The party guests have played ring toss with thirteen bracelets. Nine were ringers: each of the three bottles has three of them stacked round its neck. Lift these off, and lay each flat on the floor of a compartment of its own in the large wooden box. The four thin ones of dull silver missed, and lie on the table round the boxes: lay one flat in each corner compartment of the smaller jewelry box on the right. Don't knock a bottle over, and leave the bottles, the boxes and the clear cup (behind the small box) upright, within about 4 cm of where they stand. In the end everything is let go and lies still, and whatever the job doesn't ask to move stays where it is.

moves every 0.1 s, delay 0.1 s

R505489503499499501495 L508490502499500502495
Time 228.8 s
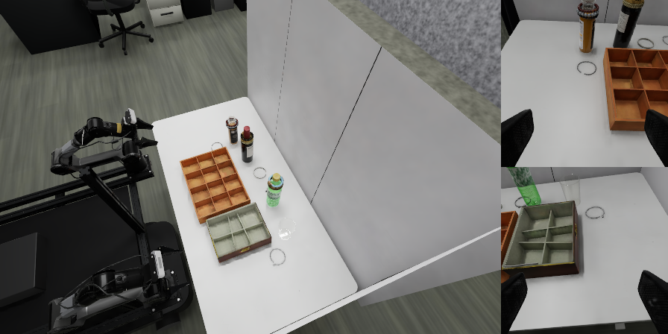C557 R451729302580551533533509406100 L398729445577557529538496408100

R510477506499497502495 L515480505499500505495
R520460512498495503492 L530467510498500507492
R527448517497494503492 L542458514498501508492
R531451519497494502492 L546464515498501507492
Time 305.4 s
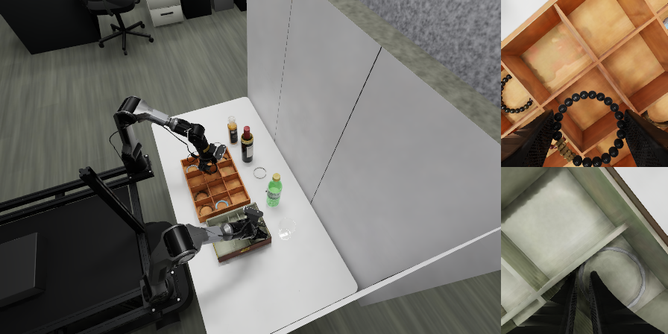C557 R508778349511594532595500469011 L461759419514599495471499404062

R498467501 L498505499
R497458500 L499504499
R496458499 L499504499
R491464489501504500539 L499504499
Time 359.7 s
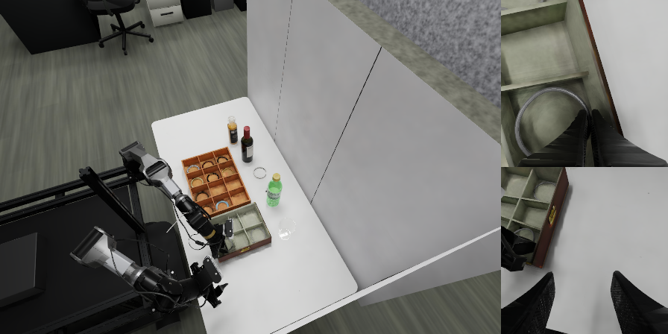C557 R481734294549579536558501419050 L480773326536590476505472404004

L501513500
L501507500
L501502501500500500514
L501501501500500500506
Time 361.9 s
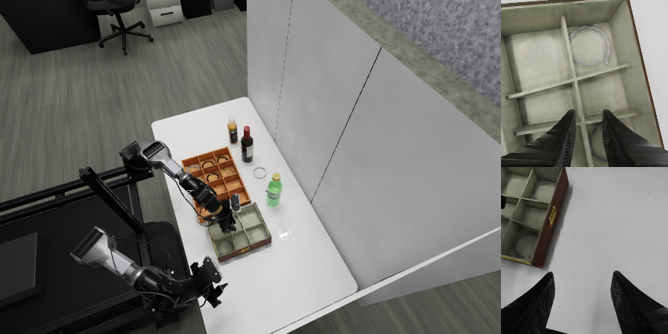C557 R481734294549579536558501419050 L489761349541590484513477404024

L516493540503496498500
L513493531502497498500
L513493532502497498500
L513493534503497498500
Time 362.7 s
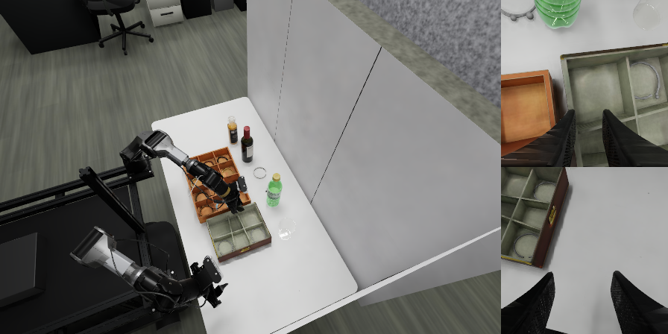C557 R481734294549579536558501419050 L497760371544589493520482404024

L515493540504496498500
L511493530502497498500
L512493532503497498500
L513494535503497498500
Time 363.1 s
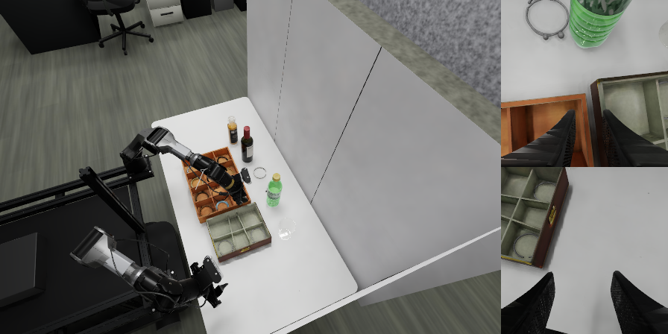C557 R481734294549579536558501419050 L501760382545589498524485404024

L515494540504496498500
L511494531502497498500
L512493532503497498500
L514493534503497498500
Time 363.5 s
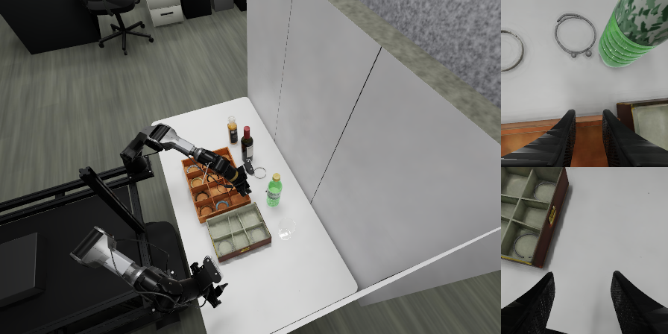C557 R481734294549579536558501419050 L505760392546589503528488405024

L516493540504496497500
L513493530503497498500
L516495531503497498500
L520496532503497498500
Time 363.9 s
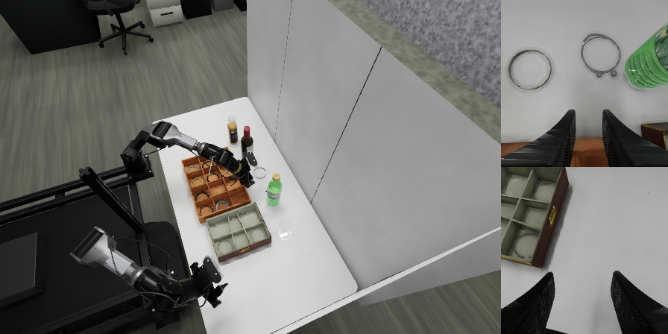C557 R481734294549579536558501419050 L509759403548588507531491406024

L522498537504496499500
L514500529504496500500
L517504528504496501500
L522507527504496501500
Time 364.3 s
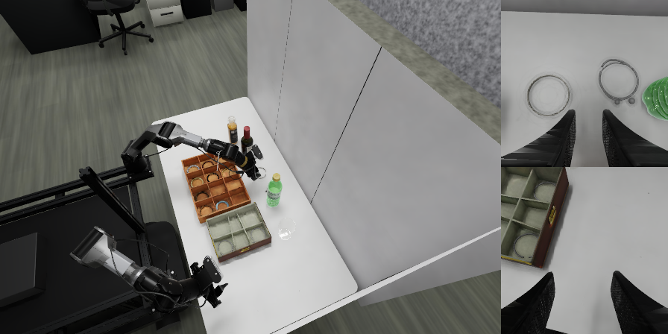C557 R481734294549579536558501419050 L516759412550586511535492407024

L526509527504496502500
L517519522503496503500
L507526515502496505500
L502527508501497505500
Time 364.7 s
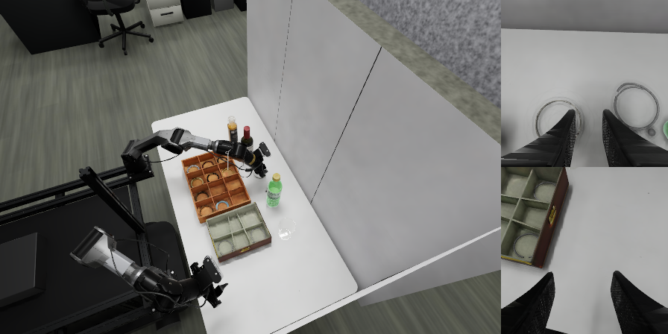C557 R481734294549579536558501419050 L524763419549586516538496408024

L500523503501498504500
L500517503501498503500
L500509503
L500506503
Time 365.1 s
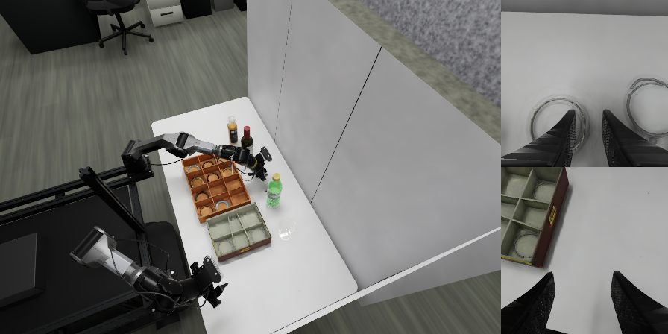C557 R481734294549579536558501419050 L524772420545588518539499408024

L499505503500499502500
L499506503
L499508503
L498508503
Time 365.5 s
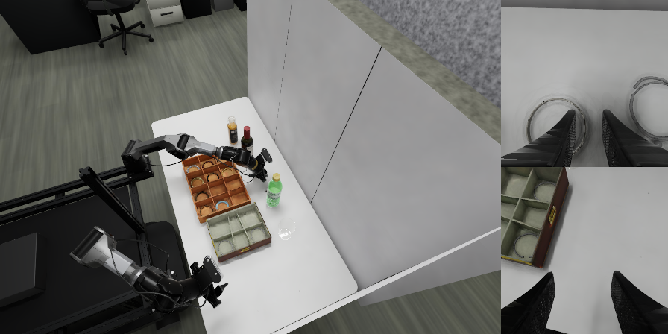C557 R481734294549579536558501419050 L524774420544588518539500408024

L499509503500498502500
L499507503
L499504503
L499500503
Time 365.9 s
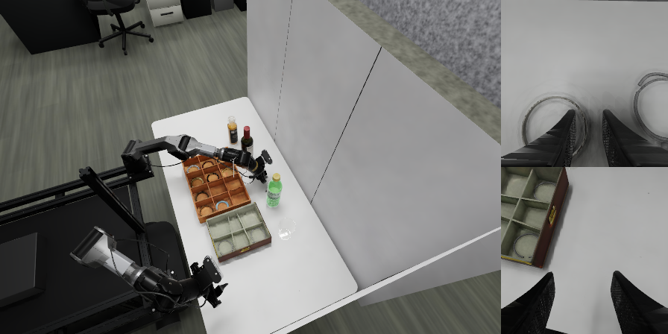C557 R481734294549579536558501419050 L524777420543588519539500408024

L499499503
L499499503
L498499503
L498499503
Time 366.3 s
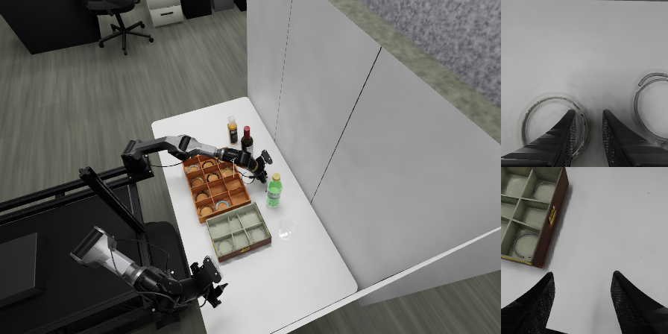C557 R481734294549579536558501419050 L524777420543588519539500408024

L498499503
L498499503
L498499503
L498499503
L498499503
L499499503
L499498503
L500498502
hold
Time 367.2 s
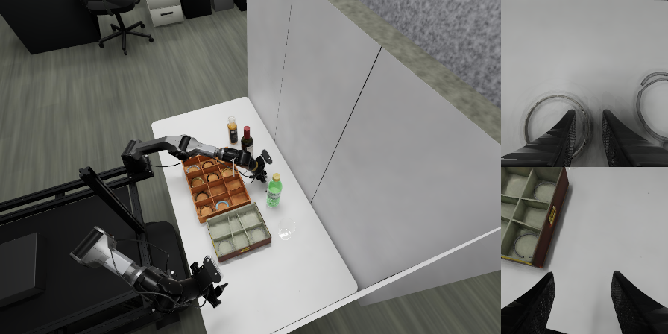C557 R481734294549579536558501419050 L524777420542589519540501409024

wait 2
L497509500500500501500
L494518499500499502500
L496521499
L500518498
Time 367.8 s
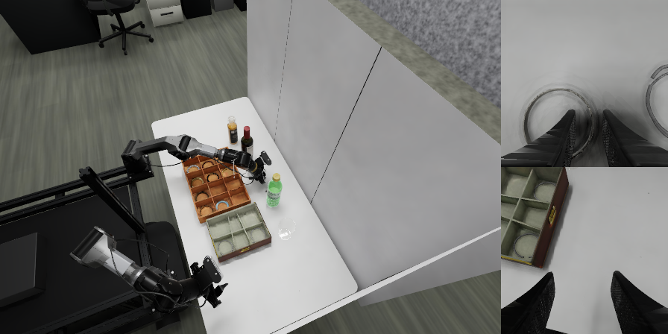C557 R481734294549579536558501419050 L522781421539590520542502409024

L502511498
L502508498
L500508498500501501495
L499508498500501501495
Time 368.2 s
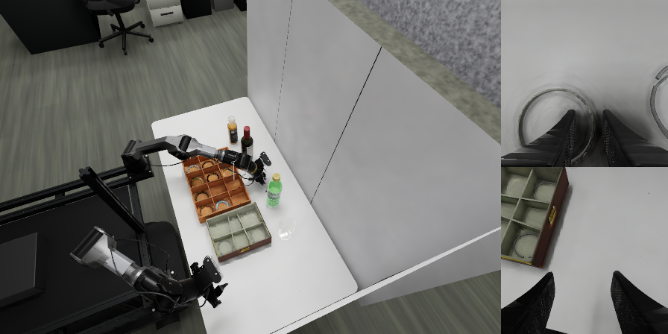C557 R481734294549579536558501419050 L522782421541589520542501409023

L498507498500501501492
L498508498500501502492
L498508498500501502493
L498508498500501501495
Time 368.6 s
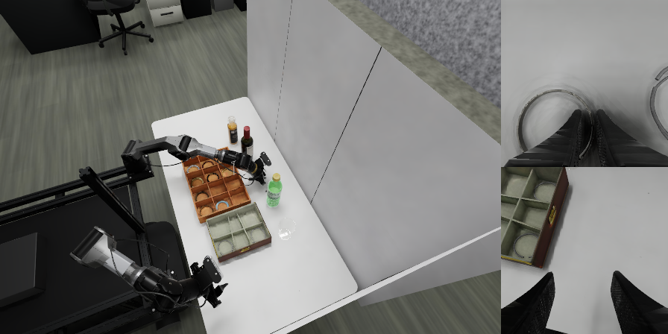C557 R481734294549579536558501419050 L523782421541589520542501409012

L497508498500501502495
L497508498500501502495
L498508498
L498508497
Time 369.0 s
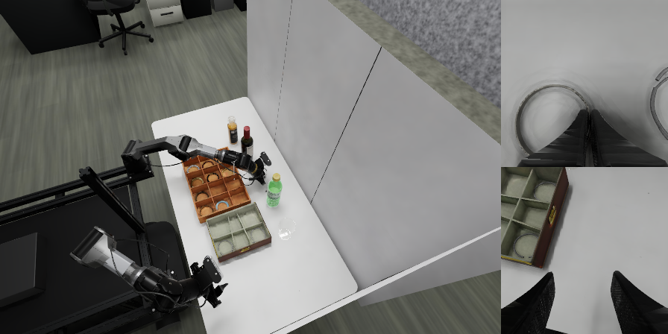C557 R481734294549579536558501419050 L523782421541589520542501409004

L497508498
L497508498500501502506
L497496498
L497484497500501501500
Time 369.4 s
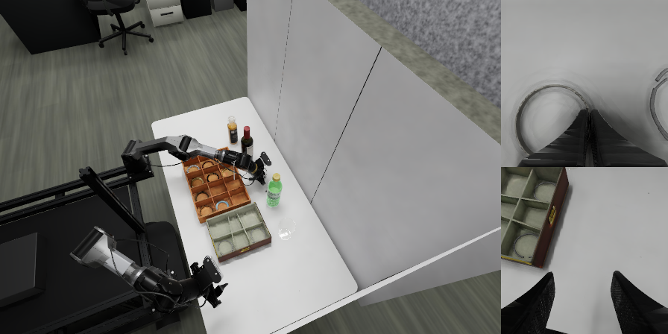C557 R481734294549579536558501419050 L523782421541589520542501409003

L498476497
L500468496
L502472496499502498500
L501481495
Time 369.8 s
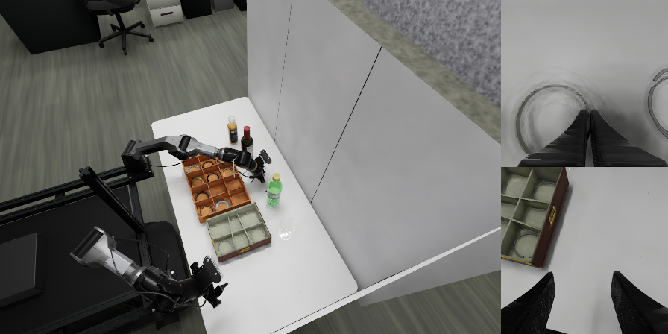C557 R481734294549579536558501419050 L522777422539590521543502410003

L501491495
L500495496
L500496496
L500497496
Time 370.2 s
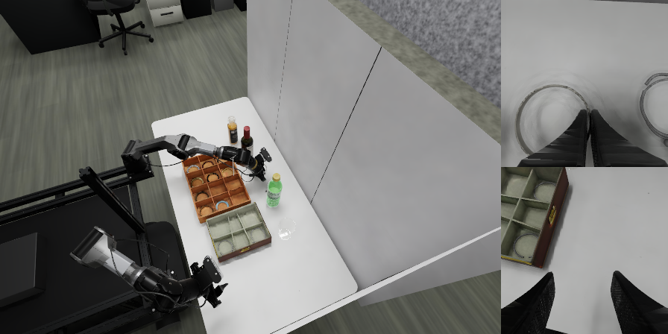C557 R481734294549579536558501419050 L522775422540589520543501410003

L500496496
L500496496
L501495496
L502495495
L502495495
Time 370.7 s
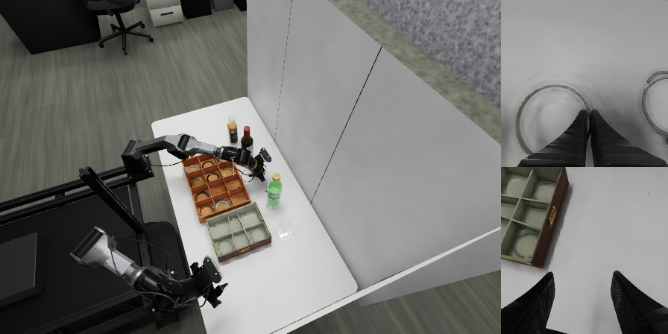C557 R481734294549579536558501419050 L522775422540590521543502410003

L502495495
L501495496
L501495496
L501496496
L501496496
L501496496
L501496496
L501495496
L501496496
L501496496
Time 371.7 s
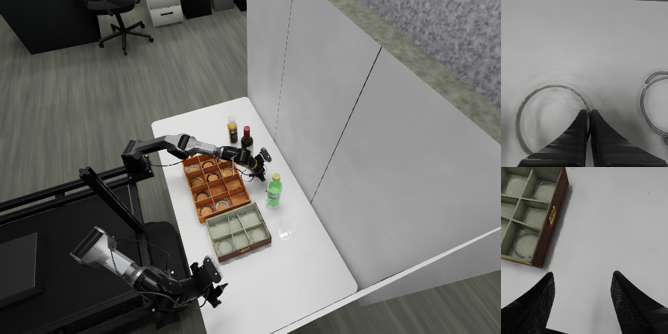C557 R481734294549579536558501419050 L522775421540589520543501410003

L501496496
L501496496
L501496496
L501496496
L501484496500502498500
L501471496500503496500
L496457488498501495500
L491449479496500494500
L484462467493498496500
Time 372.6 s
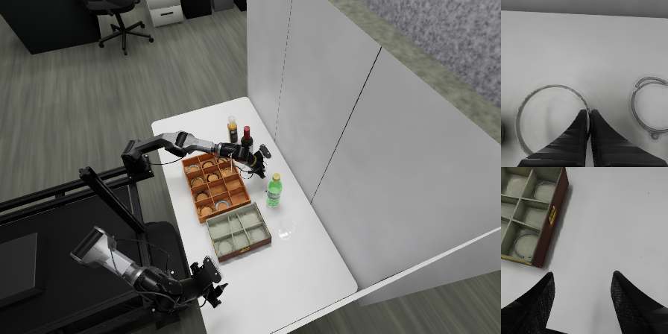C557 R481734294549579536558501419050 L522766421543588519542499409003

L478477460492496498500
L476491457491495500500
L477495457491494500500
L478494457491494499500
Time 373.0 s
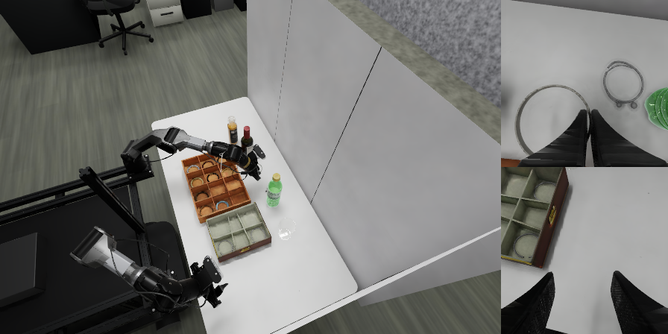C557 R481734294549579536558501419050 L515758410543589515546493412003

L478492457491494498500
L478492457491494498500
L478492457491494498500
L478492458491494498500
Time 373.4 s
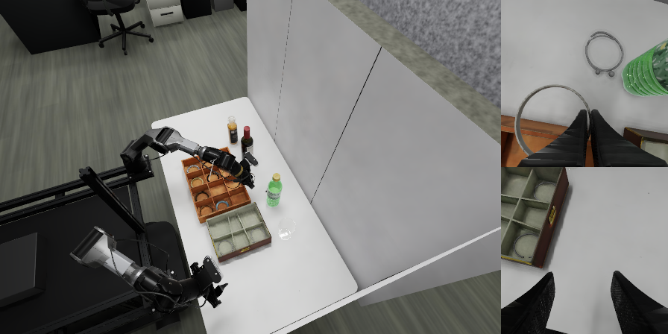C557 R481734294549579536558501419050 L507757397542590511553486417003

L478494458491494498500
L478495458492494499500
L478496458492495499500
L478497458494496499500
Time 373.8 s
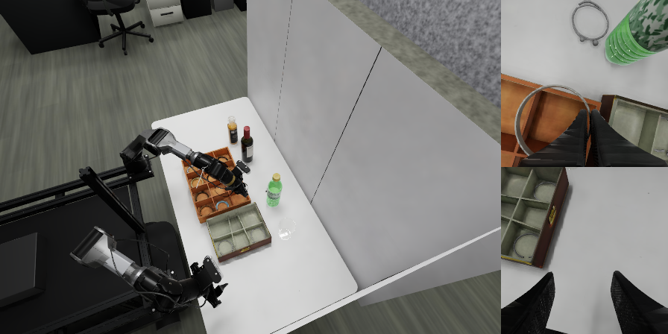C557 R481734294549579536558501419050 L499755384542590507559478422003

L477499459495496499500
L477501460495496499500
L476504462497497500500
L477505462
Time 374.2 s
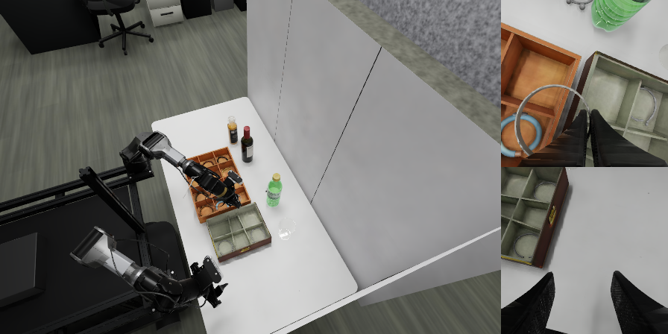C557 R481734294549579536558501419050 L492756370542591503562473427003

L478507462499499500500
L485507475
L487508478
L488507479
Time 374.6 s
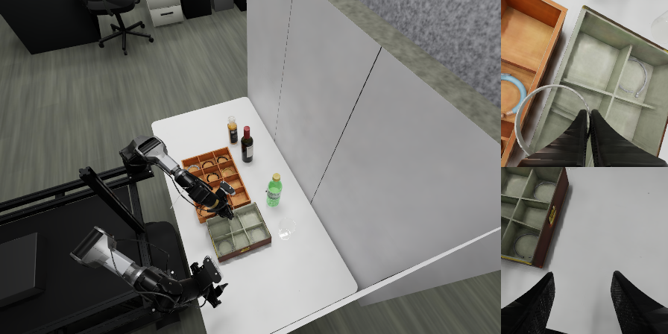C557 R481734294549579536558501419050 L485757359543590501563471428004

L488508478
L488507479501499500500
L490506483
L493504489
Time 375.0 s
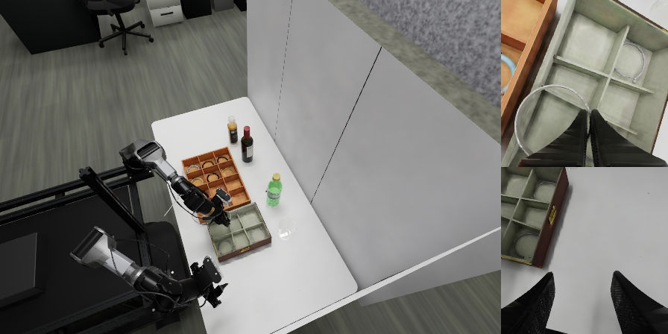C557 R481734294549579536558501419050 L482759353543590501564471429004

L495504491
L495504492
L495504491
L494504491
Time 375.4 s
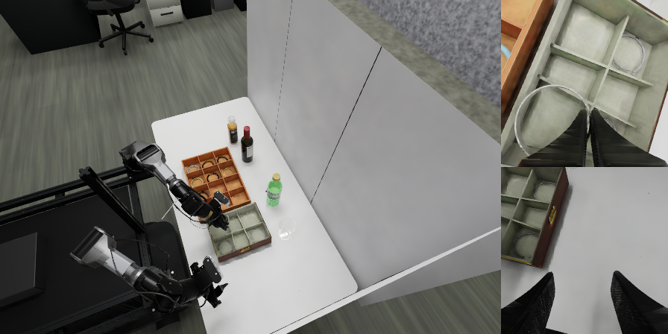C557 R481734294549579536558501419050 L480759350543590501564471429004

L494504491
L494504491
L496503493
L497503496
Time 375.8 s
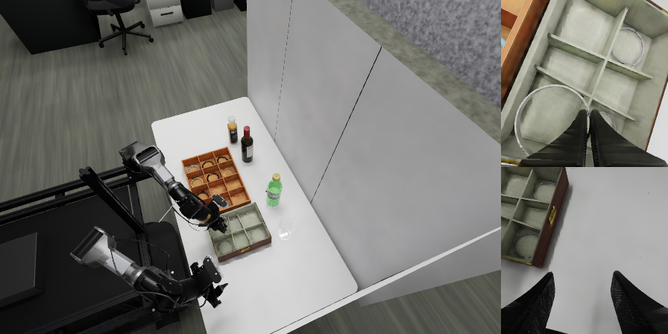C557 R481734294549579536558501419050 L479760348543590501564471429004

L498502498
L499502499
L498502499
L499502499
L499502499
L499502499
L499502499
L499502499
L498502498
L498501498
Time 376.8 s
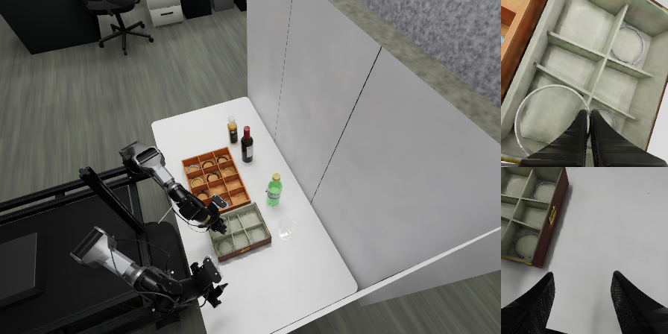C557 R481734294549579536558501419050 L479760347543590502564471429004

hold
hold
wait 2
L499510500501500501500
L498519500502499502500
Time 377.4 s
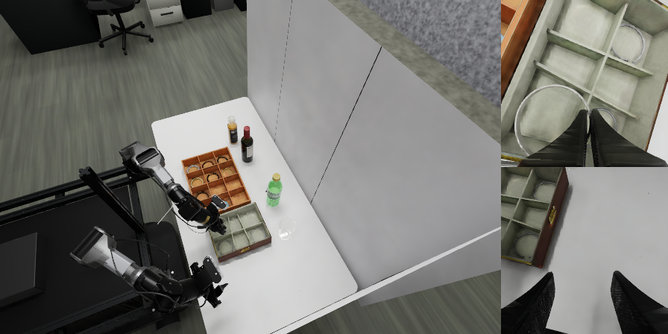C557 R481734294549579536558501419050 L478761347543590502564471429004

L497526501502499503500
L496528502503499503500
L497526501
L499523500
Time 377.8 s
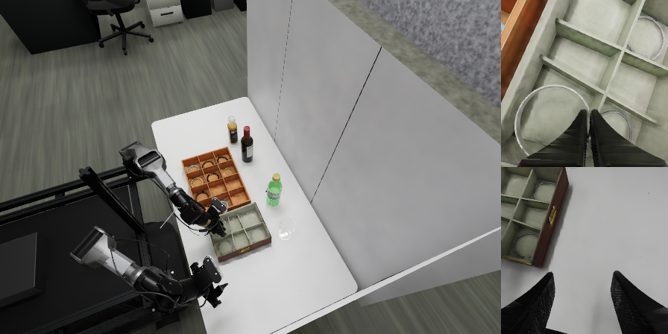C557 R481734294549579536558501419050 L477768348540592506566476429004

L500521499
L501520499
L501514499
L501508499
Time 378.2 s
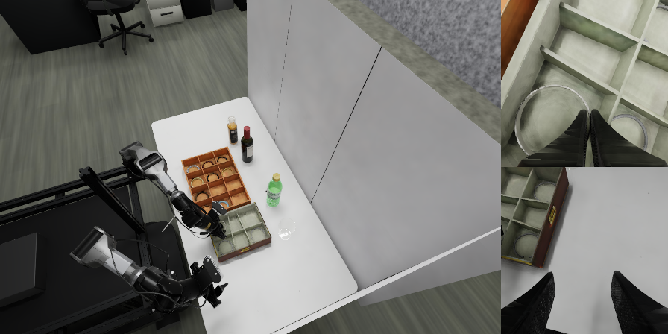C557 R481734294549579536558501419050 L477774348539592507566477429004

L501504499499500499514
L501502499499500499507
L500502499
L500502499
